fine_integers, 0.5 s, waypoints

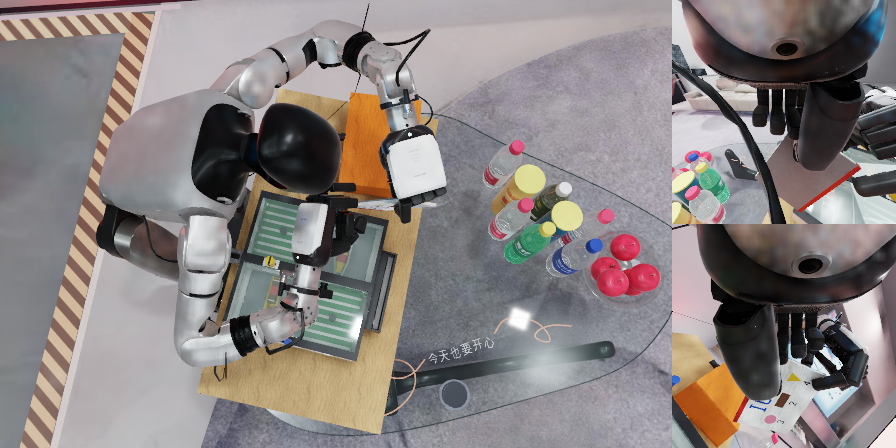R 223 16 420, 64 57 -52, -41 82 40, 46, tips 7 79 205, -10 178 199, -14 78 131, -32 79 122, -51 87 115. L 300 23 456, -34 -18 -92, -33 94 -6, 10, tips -58 -106 196, -69 -156 185, -50 -79 119, -66 -79 108, -83 -83 96. Camera 234 -315 1457, -4 27 -96, 99 16 0
22286,1573,41979,-2673,21895,7029,4564,681,7946,20502,-1000,17831,19927,-1425,7826,13075,-3171,7947,12174,-5149,8717,11531,29987,2317,45581,4450,-27269,1768,953,-5800,-10593,19645,-6898,-15603,18455,-4960,-7912,11895,-6558,-7853,10803,-8325,-8346,9577

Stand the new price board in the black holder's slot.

23181,1940,41542,-2649,21822,7033,4673,685,7874,20474,-1000,17815,19928,-1425,7826,13074,-3171,7946,12173,-5147,8715,11522,29979,2316,45578,4439,-27251,1781,0,-5795,-10580,19645,-6894,-15576,18451,-4959,-7911,11894,-6557,-7853,10801,-8325,-8346,9576
